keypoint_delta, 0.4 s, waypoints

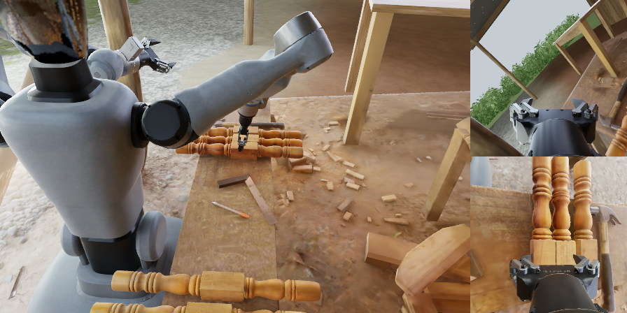R 21 725 1087, -12 94 31, 8 -30 95, 91. L -239 390 1156, 44 17 88, 61 67 -43, 90. Camera 781, 0 59 81, 100 0 0

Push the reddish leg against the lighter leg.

R503502515500499504499501495 L497509501501509497497503503
